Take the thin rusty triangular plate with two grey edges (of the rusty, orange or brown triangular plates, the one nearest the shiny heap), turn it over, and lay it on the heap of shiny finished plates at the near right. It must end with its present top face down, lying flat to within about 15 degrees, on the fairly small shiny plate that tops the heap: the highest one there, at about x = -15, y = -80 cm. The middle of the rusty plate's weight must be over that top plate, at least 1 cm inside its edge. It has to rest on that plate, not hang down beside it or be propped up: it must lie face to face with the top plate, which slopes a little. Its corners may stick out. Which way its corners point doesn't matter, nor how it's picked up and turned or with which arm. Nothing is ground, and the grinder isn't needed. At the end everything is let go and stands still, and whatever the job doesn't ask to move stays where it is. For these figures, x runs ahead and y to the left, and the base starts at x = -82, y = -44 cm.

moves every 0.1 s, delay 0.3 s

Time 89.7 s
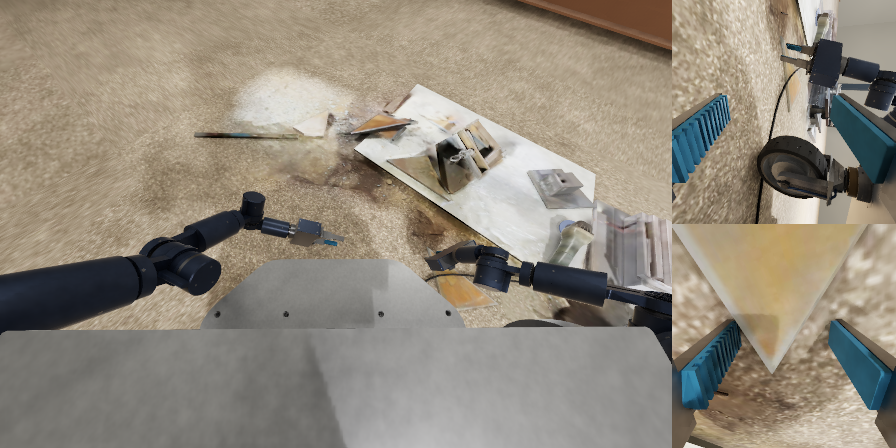C564 R600719319488595527411502454055e651604257 L505685322594534492533406491062e413610283 E500565

R492501498500497500500
R492500498500496500500
R492500497500496500500
R492500497500497500500
R492500497500497500500
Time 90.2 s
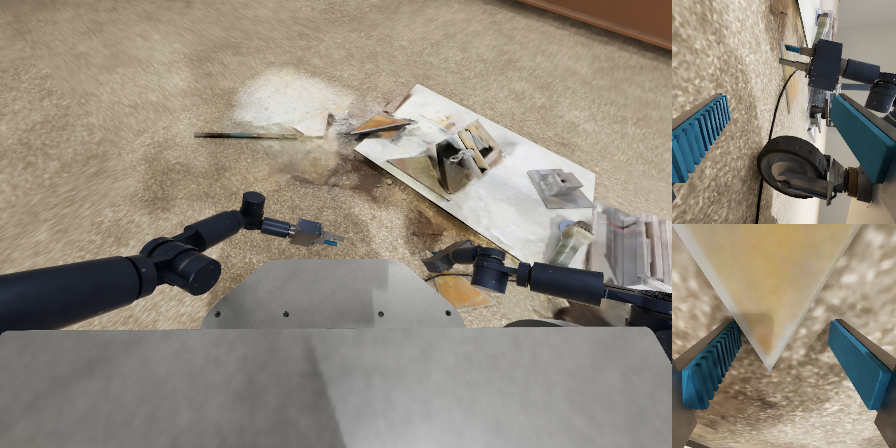C564 R597719318486595527414502449054e650605258 L505685322594534492533406491062e413610283 E500565

R492500497500496501500
R492501497500496501500
R492501498500497500500
R492500498500497500500
R492499497500496501500
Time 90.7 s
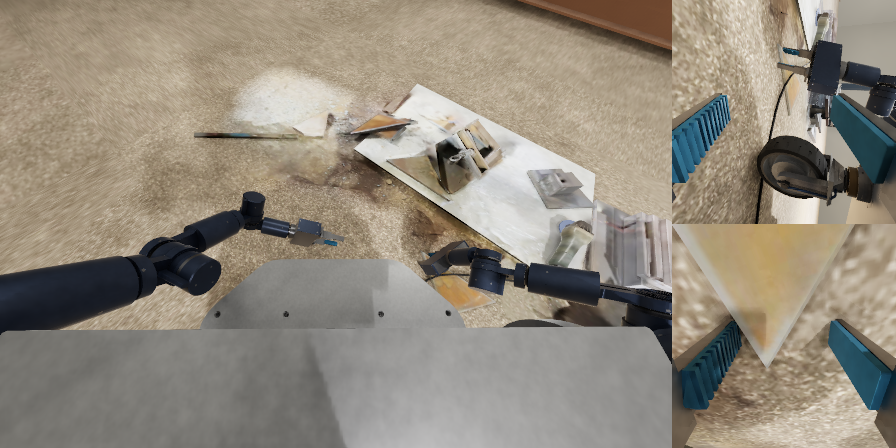C564 R593719316484595526418502443054e649605259 L505685322594534492533406491062e413610283 E500565

R489500496500495501500
R491500496500496500500
R493500497500497500500
R493500497500497500500
R492500496499496500500
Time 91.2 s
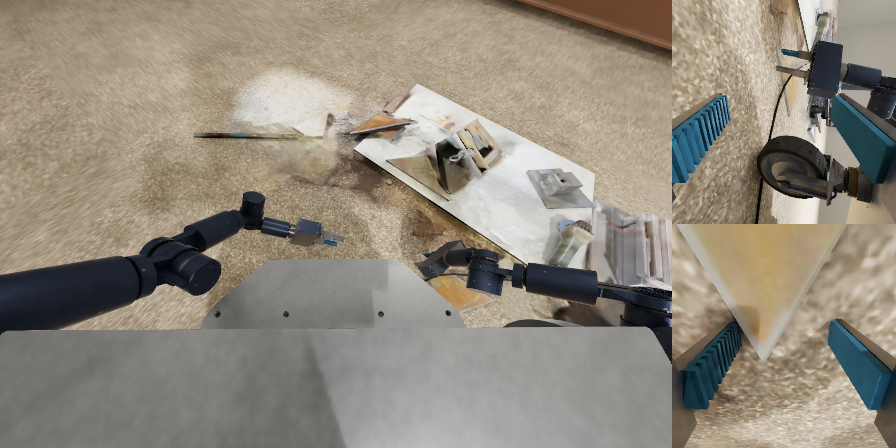C564 R589718315483595525421502438054e648605260 L505685322594534492533406491062e413610283 E500565

R492500496499496501500
R493501496500497501500
R493501496500497500500
R492500497500497500500
R492500496500496500500
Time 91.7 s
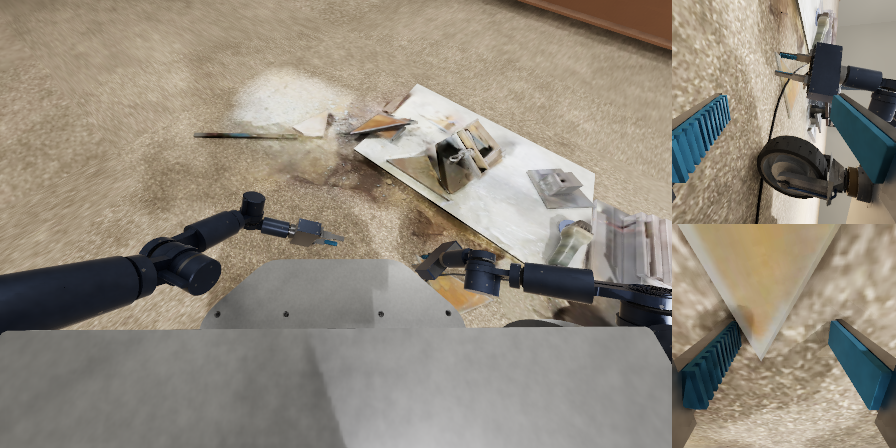C564 R586718313481595523425501434055e647606261 L505685322594534492533406491062e413610283 E500565

R493500496500496500500
R493500496500497501500
R493500495500497501500
R493501496500496500500
R493501496500496500500
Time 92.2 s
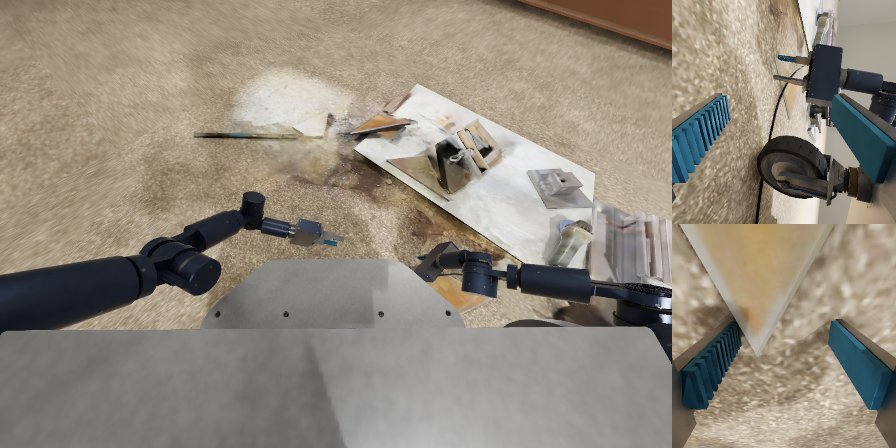C564 R582718311480595522429501429055e646606262 L505685322594534492533406491062e413610283 E500565

R492500495500497500500
R493500495500497500500
R493500495500496500500
R493501495500496500500
R493500495500497501500
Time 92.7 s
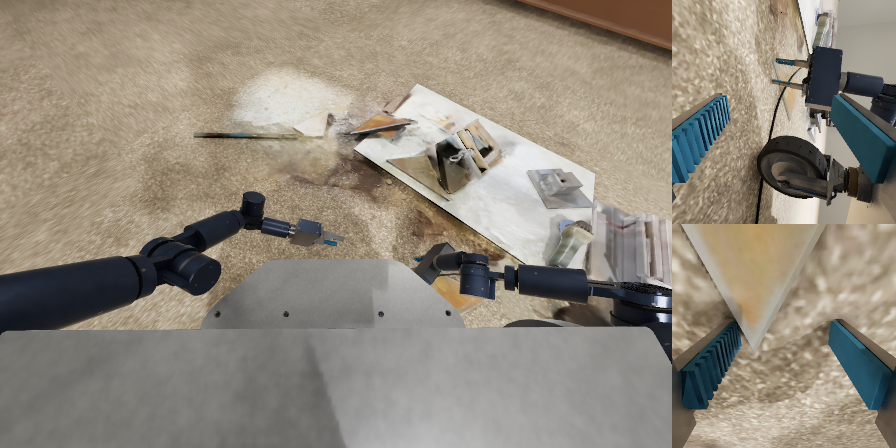C564 R579718309479595521434502425055e646607262 L505685322594534492533406491062e413610283 E500565

R493500495500497501500
R494500495500496500500
R494500495500496500500
R494501495499497500500
R493501495499497500500
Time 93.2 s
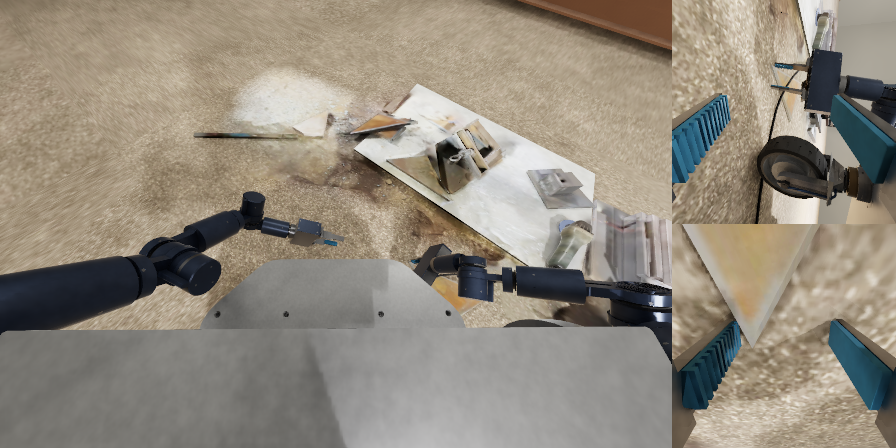C564 R575718307477595520439501421055e645607263 L505685322594534492533406491062e413610283 E500565

R493500494500496500500
R494500494500496500500
R494500494500496501500
R494500494500497501500
R494500494500497500500
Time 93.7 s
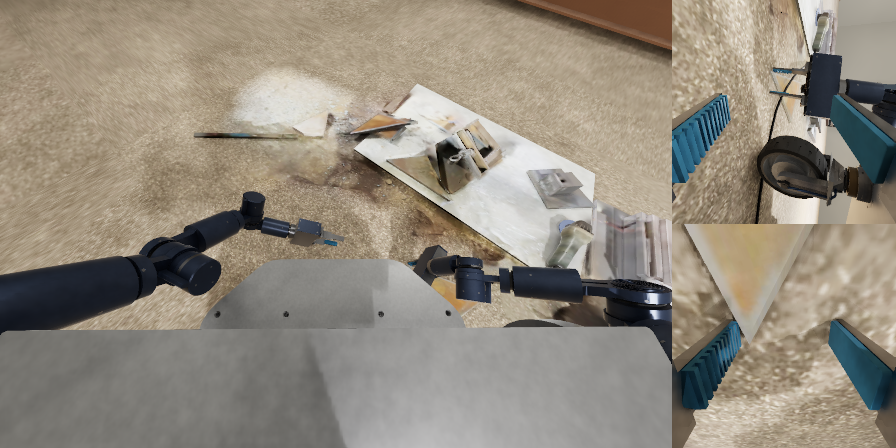C564 R572718304476596518444501417055e644607264 L505685322594534492533406491062e413610283 E500565

R495501494500496500500
R496501496
R497500497
R496500495500498500500
R496500496
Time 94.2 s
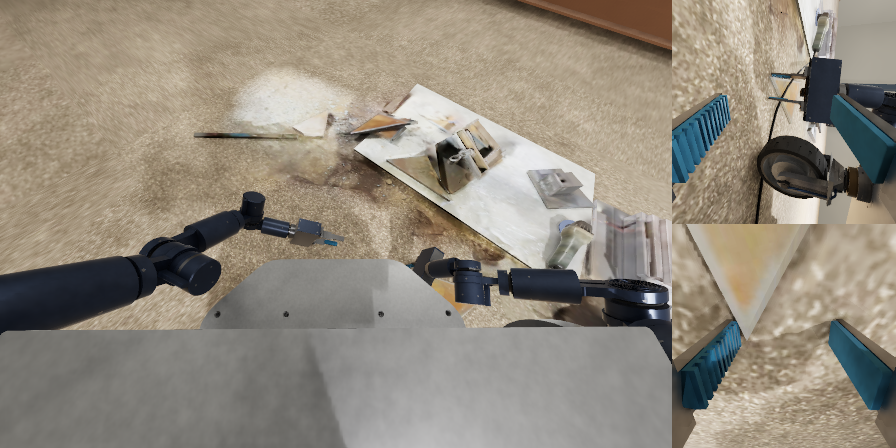C564 R570719302475595517449501414055e643608264 L505685322594534492533406491062e413610283 E500565

R496501496500498500500
R497501496499497500500
R497500496
R497500498
R497501497500498500500
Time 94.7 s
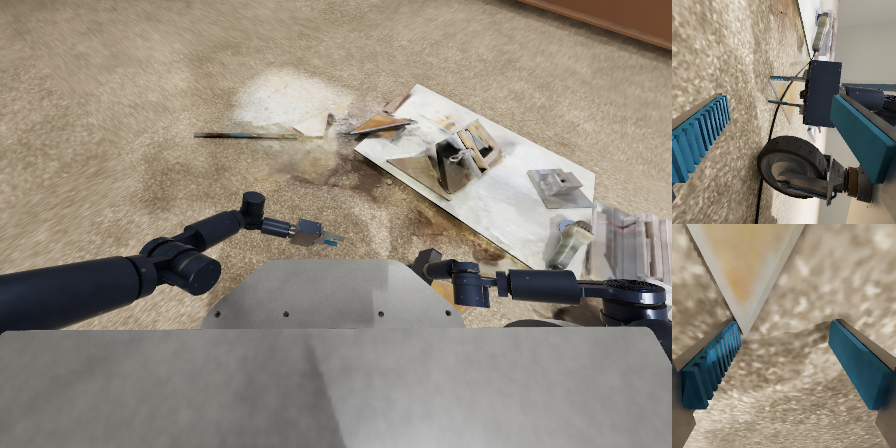C564 R568719300475595515452501412055e642608264 L505685322594534492533406491062e413610283 E500565

R498500497
R498500497
R498500497500499501500
R498501497
R498501498500499500500
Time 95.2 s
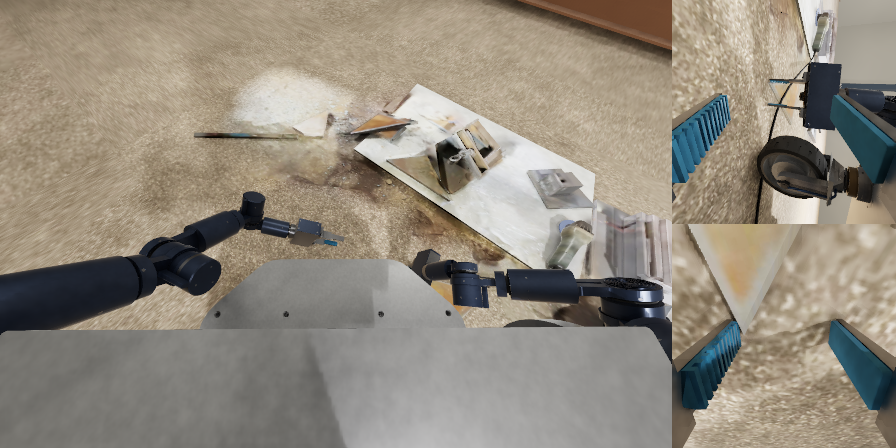C564 R567718299474596515454501411055e642608264 L505685322594534492533406491062e413610283 E500565

R499500498
R499500498500498500500
R498501498
R498501498
R498500497
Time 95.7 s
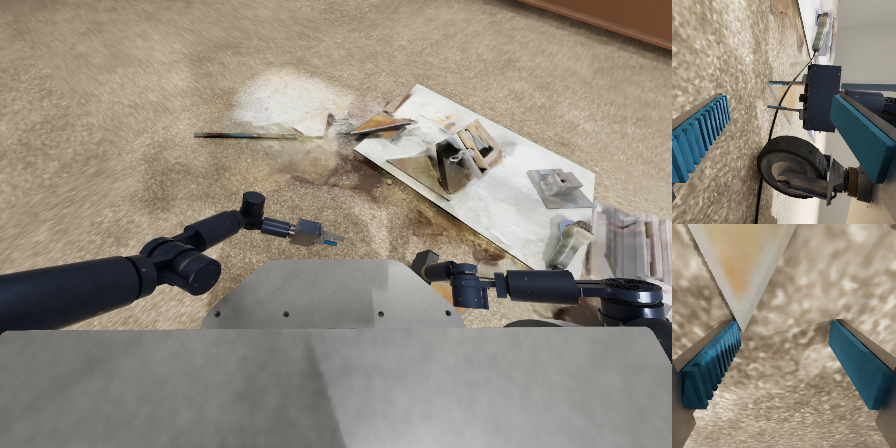C564 R566718298473595514455501411055e642608264 L505685322594534492533406491062e413610283 E500565

R499500498
R499500498500499500500
R499501497500498500500
R498501498
R498500498
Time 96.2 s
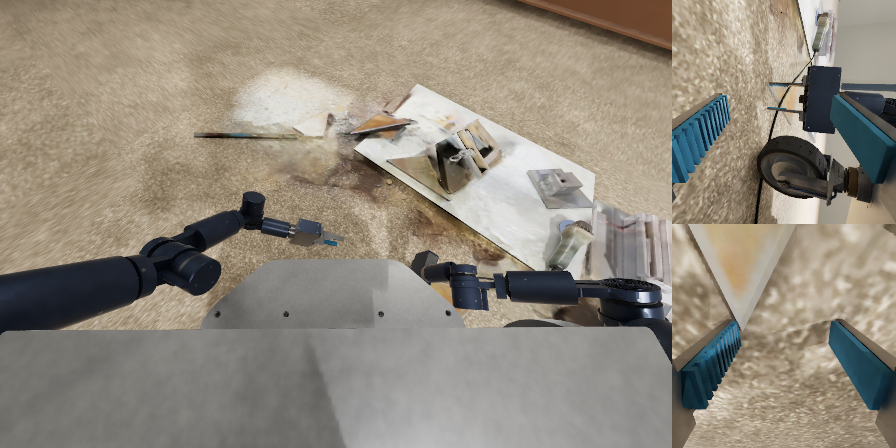C564 R565718297473595514456501410055e642609264 L505685322594534492533406491062e413610283 E500565

hold
hold
hold
hold
R501495500
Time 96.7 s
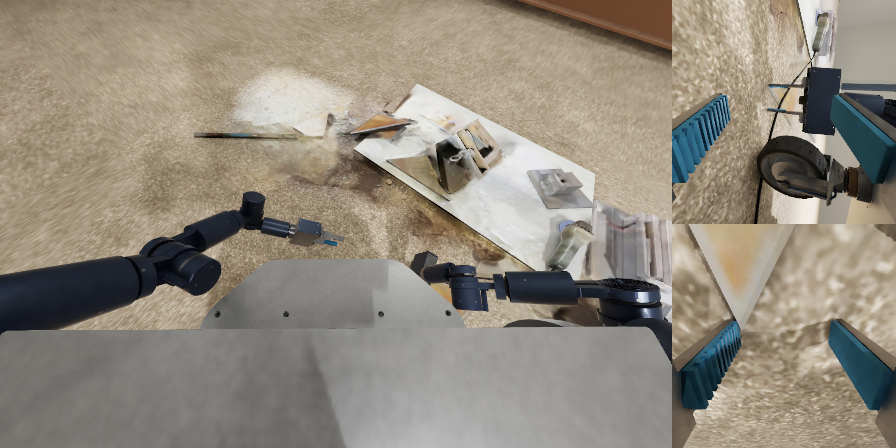C564 R565718296473595514458501409055e642608264 L505685322594534492533406491062e413610283 E500565

R501489501
R500489501
R500489502
R500488502500499500500
R500487503
R500489502
R495492504500498500500
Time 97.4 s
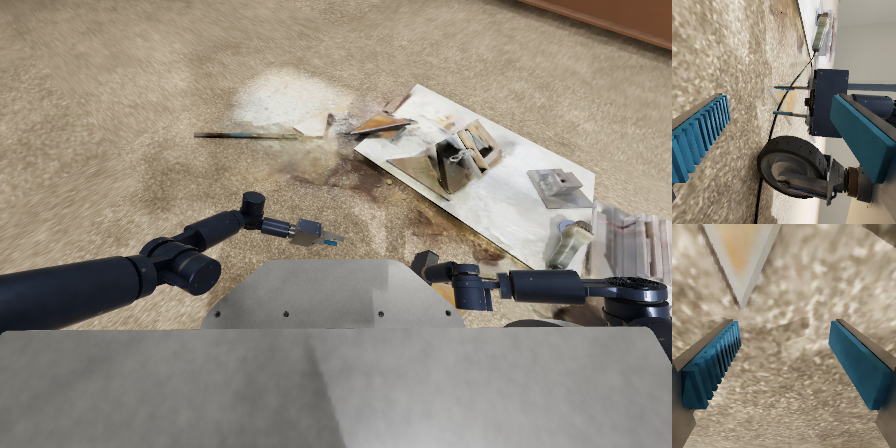C564 R563713295472595513458500409055e643607265 L505685322594534492533406491062e413610283 E500565

R491494507500497500500
R489495508500497500500
R488495507500497500500
R488495507500497500500
R492496505
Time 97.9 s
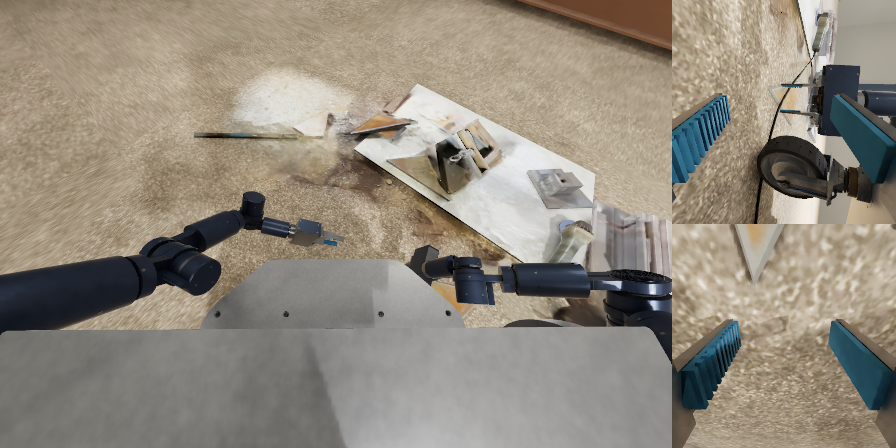C564 R561708298472595512462500408055e643605269 L505685322594534492533406491062e413610283 E500565

R492498505500498500500
R490499506500497500500
R487499508500497501500
R487499508500497501500
R487499507500497500500
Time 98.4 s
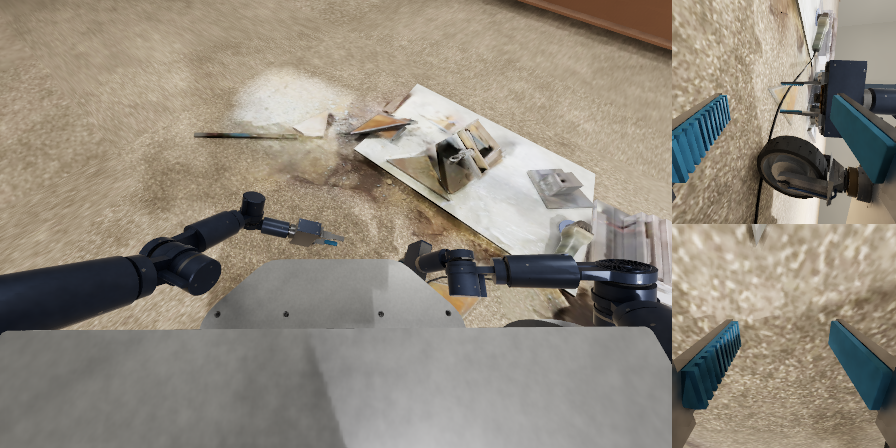C564 R556706301472595510466500406055e638605274 L505685322594534492533406491062e413610283 E500565

R488499507500496500500
R487499507500496500500
R492499505
R492499505500498500500
R489499506500497500500
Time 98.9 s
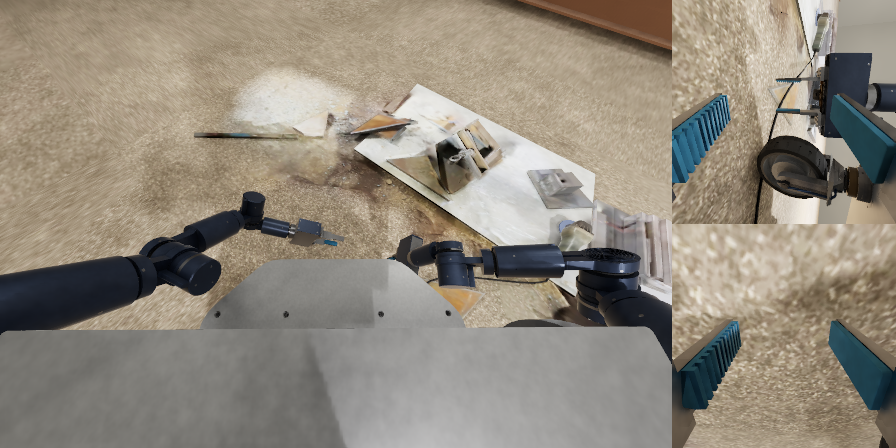C564 R549706305471595508472500404055e633604279 L505685322594534492533406491062e413610283 E500565

R487499507500497500500
R487499508500497500500
R487499508500497500500
R487499507500497500500
R487499507500496500500
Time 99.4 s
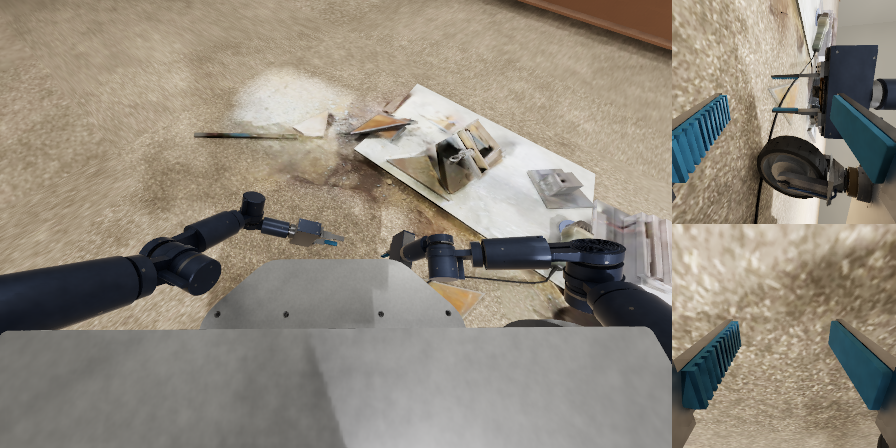C564 R544706308471595507476500403055e627603283 L505685322594534492533406491062e413610283 E500565

R491499505
R491499505500498501500
R489499506500497501500
R488499507500497500500
R487499508500497500500
